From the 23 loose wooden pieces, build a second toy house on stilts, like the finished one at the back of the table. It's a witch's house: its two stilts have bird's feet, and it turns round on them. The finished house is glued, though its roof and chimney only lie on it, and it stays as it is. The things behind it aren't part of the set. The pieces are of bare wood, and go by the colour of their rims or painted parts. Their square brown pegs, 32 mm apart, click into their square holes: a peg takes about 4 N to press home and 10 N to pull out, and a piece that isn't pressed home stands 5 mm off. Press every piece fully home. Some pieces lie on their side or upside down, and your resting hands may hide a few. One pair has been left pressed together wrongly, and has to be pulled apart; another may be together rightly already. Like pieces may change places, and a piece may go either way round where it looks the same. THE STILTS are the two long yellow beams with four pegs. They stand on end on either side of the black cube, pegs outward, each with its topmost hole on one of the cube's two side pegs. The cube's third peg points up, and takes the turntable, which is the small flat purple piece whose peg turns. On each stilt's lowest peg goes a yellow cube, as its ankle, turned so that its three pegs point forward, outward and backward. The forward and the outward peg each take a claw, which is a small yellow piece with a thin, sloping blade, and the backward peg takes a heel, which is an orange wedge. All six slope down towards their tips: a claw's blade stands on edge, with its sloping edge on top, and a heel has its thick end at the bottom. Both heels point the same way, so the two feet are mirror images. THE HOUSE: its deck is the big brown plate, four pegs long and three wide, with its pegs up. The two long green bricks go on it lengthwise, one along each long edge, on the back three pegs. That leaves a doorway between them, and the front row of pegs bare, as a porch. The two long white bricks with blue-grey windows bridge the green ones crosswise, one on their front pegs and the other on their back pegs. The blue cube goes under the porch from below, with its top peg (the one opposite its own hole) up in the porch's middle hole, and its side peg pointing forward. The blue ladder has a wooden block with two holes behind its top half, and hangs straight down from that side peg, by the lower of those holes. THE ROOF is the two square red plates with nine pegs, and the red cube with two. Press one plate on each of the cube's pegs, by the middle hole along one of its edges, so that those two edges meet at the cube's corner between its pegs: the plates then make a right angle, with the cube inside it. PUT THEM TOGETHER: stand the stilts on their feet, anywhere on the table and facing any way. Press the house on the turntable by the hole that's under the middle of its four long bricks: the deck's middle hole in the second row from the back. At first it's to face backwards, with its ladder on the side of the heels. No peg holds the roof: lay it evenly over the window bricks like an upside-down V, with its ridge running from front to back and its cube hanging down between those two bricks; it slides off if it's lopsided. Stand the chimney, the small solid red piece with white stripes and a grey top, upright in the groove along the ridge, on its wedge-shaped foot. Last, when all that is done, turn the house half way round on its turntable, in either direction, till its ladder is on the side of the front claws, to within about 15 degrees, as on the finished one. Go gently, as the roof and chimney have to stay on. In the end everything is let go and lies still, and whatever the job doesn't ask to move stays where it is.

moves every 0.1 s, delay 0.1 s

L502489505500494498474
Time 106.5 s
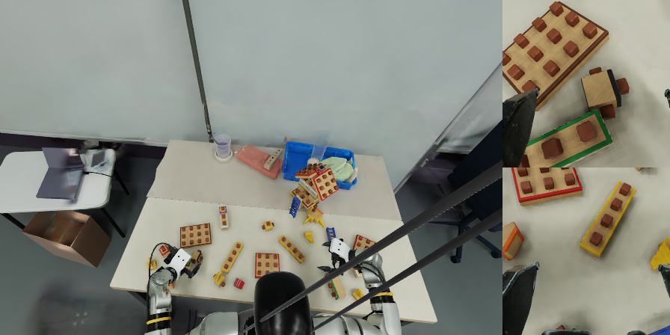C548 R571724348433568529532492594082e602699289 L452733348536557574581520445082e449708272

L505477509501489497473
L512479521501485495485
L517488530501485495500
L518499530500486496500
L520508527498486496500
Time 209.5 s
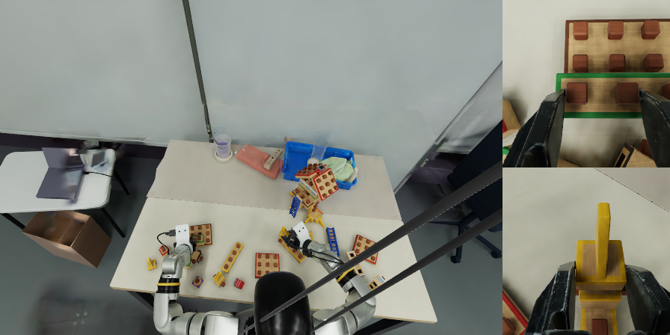C548 R541734375441552562574503567030e592704307 L444737367486572568598502518045e448706294

R501502500
R501502499
hold
R501501499
R502501499499502499490
R502501498
R502501498
R501502498
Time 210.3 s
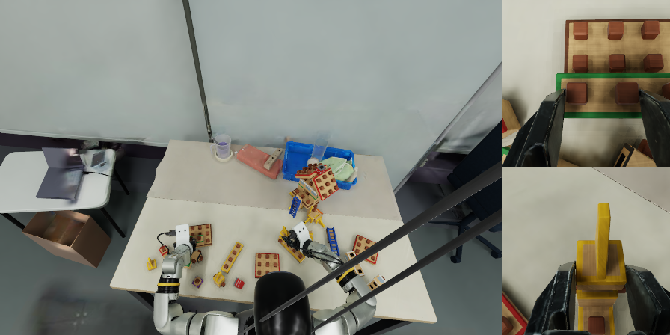C548 R542735374443552563575502566030e593704307 L444737367486572568598502518045e448706294

hold
R499499501
R499499501
R499500501
R498500501
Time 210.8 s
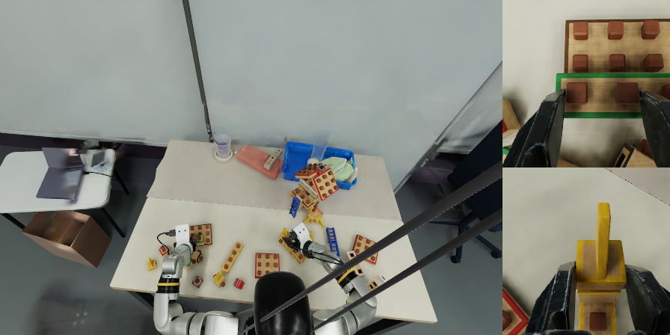C548 R543736374443554563575502566030e593704306 L444737367486572568598502518045e448706294

R498502501
R498503500
R498504500
R499505499
R500507498498499500490
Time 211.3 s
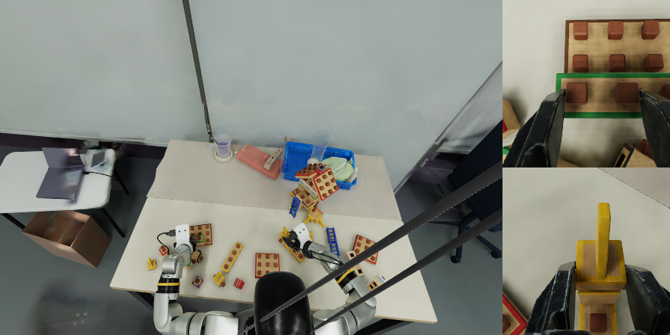C548 R542736374443552563575502566030e592704306 L444737367486572568598502518045e448706294

R501510497497500499490
R501512496496500498490
R501513495495500497490
R501514495495500498490
R501515495496500498490
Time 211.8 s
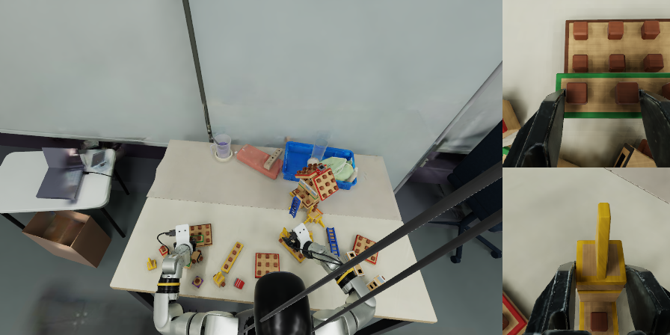C548 R542737374443553563575503566031e592704306 L444737367486572568598502518045e448706294

R502516494495500498490
R502518493494500497490
R502519492494500497490
R503521492493501496490
R504523491492501496490
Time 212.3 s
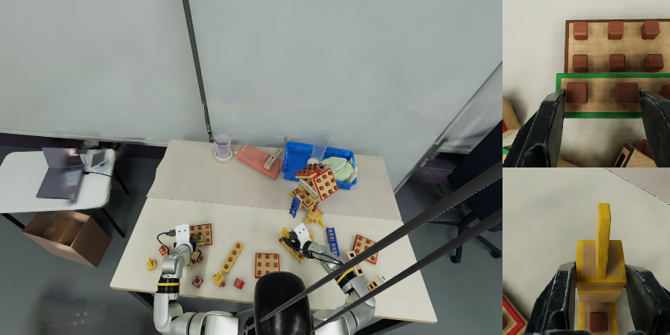C548 R542737375442552563575503566031e592705307 L444737367486572568598502518045e448706294

R500500500500500500490
hold
R500504498
R501504498
R501508497497501498490
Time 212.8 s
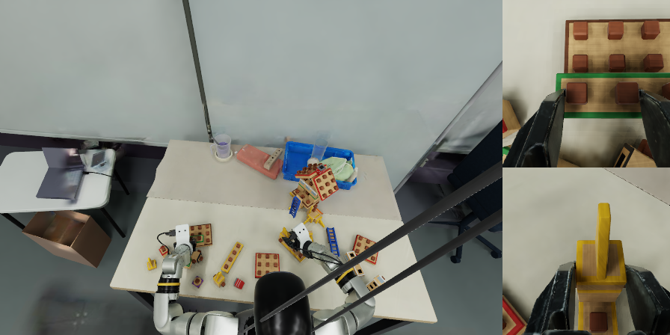C548 R542737375443552563575503566031e592705307 L444737367486572568598502518045e448706294

R501511496495501498490
R501511496495501498490
R502513496494500498490
R503516495494500497490
R503518494493499497490
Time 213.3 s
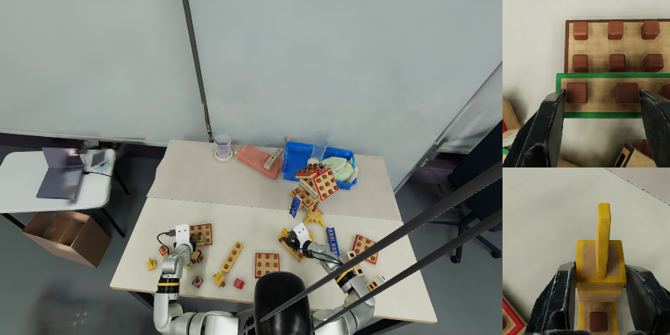C548 R542737375443553562575502566031e592704307 L444737367486572568598502518045e448706294

R503518493494499497490
R503519492492499496490
R503518493490498494490
R504519492493499494490
R504520491497500495490
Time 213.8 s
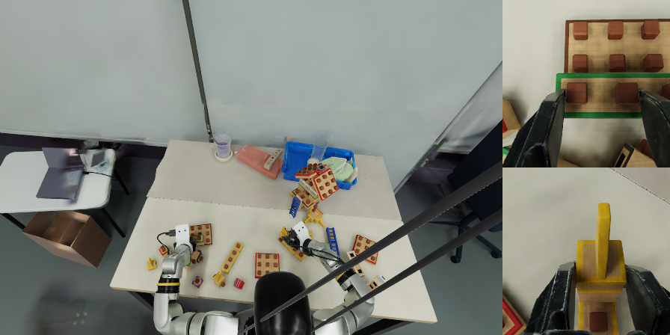C548 R542737375442555560573503568031e591704308 L444737367486572568598502517045e448706294

R505520490498505499490
R505520490496510501490
R500500500500500500490
R500500500500500500490
R501504498
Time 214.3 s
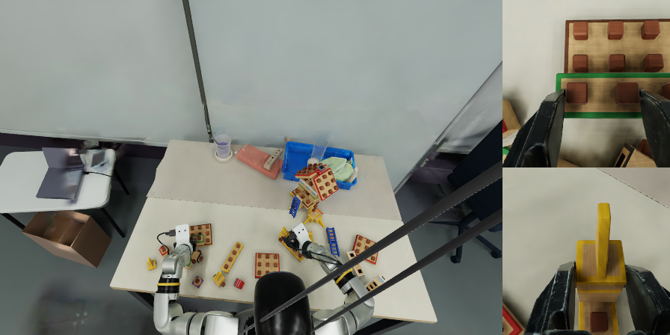C548 R542737375443552564575501566031e592705307 L444737367486572568598502517045e448706294

R501504498
R501505498
R500505498
R501508497496500499490
R501511495493500498490
R501515494492499497490
R503518494492499497490
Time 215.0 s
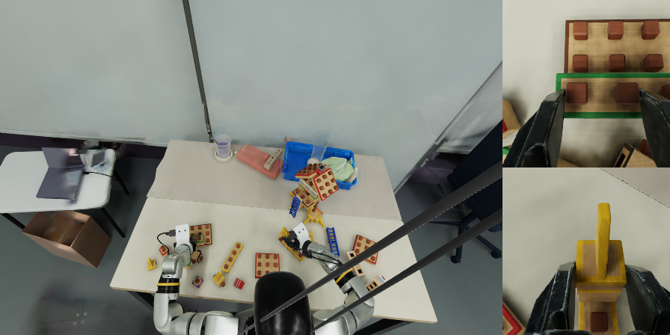C548 R542737375443553563575501566031e592705307 L444737367486572568598502517045e448706294

R504520493492499497490
R504521492490498495490
R504521491488498494490
R504522490491499494490
R505523489496500495490
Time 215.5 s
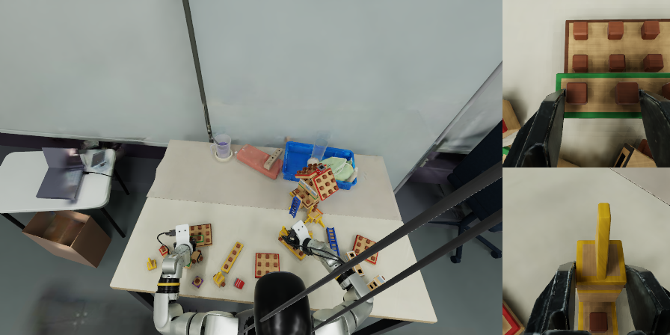C548 R542737376442556560573502568031e591704309 L444737367486572568598502517045e448706294

R505523488497505498490
R505524488495510501490
R505524489490508501490
R500500500500500500490
R500500500500500500490
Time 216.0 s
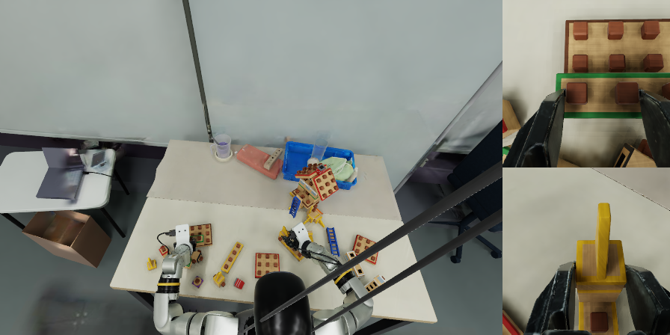C548 R542737376445551565577502564031e591706307 L444737367486572568598502518045e448706294

R500503498
R500504498
R500505498
R500505498
R501509496495500498490
R502513495492499497490
R502513495492499497490
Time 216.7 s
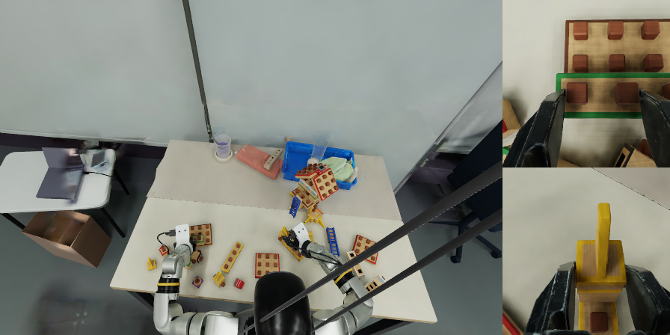C548 R542737376444552565577502564031e591706307 L444737367486572568598502518045e448706294

R503516494492499497490
R504520492492499497490
R505523490491499496490
R505522491492500496490
R505524490489499494490
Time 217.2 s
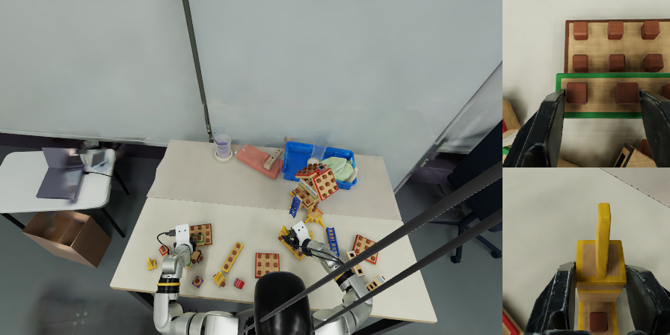C548 R542737376443554563575503566031e591705308 L444737367486572568598502518045e448706294

R505525489487499493490
R506526488490499493490
R507527487494500494490
R507528486495505498490
R507528487494510500490
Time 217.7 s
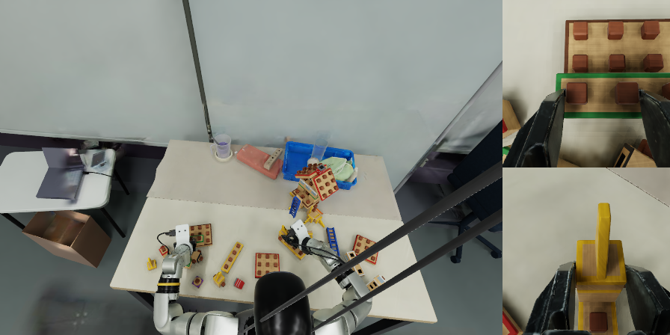C548 R542737377443555561574501567031e590704310 L444737367486572568598502518045e448706294

R507528487488509500490
R507528487483506498490
R509533484481501493490
R510536482482497489490
R511539480485497489490
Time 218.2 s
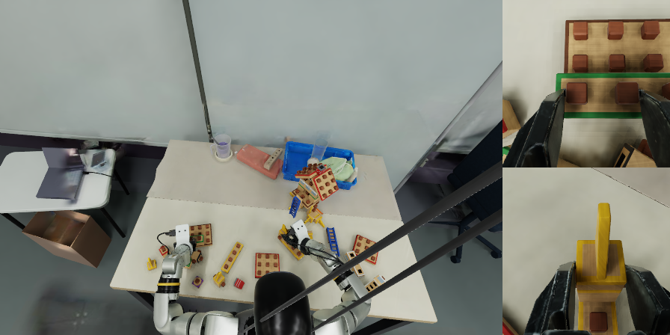C548 R542737378446555564578505562031e590705309 L444737367486572568598502518045e448706294

R512542478488499491490
R512543478487501493490
R513545477484502493490
R500500500500500500490
hold
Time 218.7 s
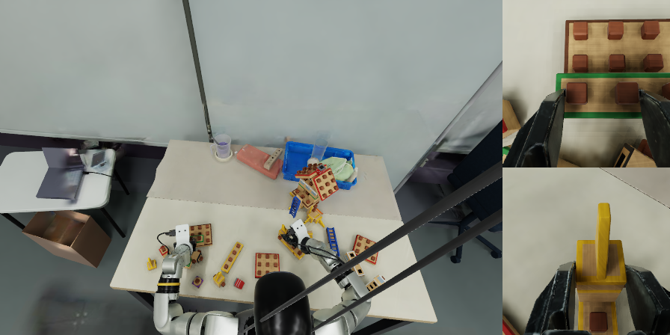C548 R542737378445556562576503565031e590704310 L444737367486572568598502518045e448706294

R502507497
R502508496497500499490
R502509496497500498490
R502509496497501498490
R500501499499500499490 L499504498498499500514
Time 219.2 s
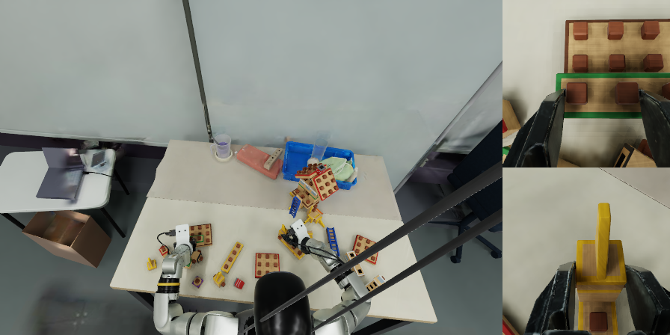C548 R542737378445555562576503565031e590705310 L444737367486572568598502518045e448706294

R497493502502499501490 L498508496496498500513
R497494502 L500499488497499500509
R498495502 L504491479497500499500
R498496502 L509479473501508498500
R498496502 L510471472504516498500
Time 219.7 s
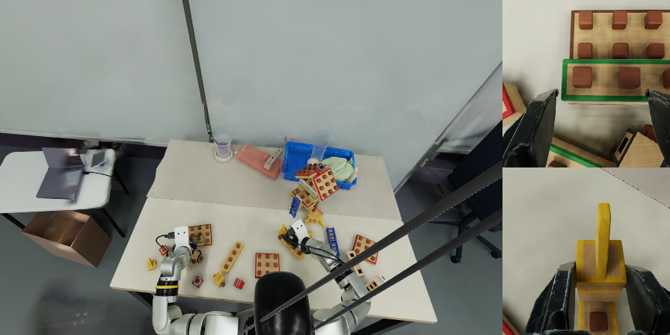C548 R542737378445556562576503565031e590705310 L444736362485573567598503518056e447705291

R498496502 L508480481503514498500
R498496502 L515485482505515497500
R498496502 L520492475506517496500
R498496501 L513495478504513499500
R498497501 L515493482507513500500
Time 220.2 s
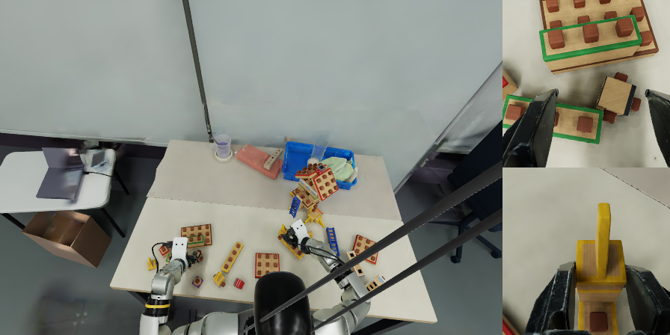C548 R541737378445556562576503565031e590705310 L449730351504570571600498496056e444701278

R498497501 L520499477507516499500
R499497501 L514501480505512500500
R499497501 L516500481506514500500
R499498501 L520503476506516498500
L514507478503512499500
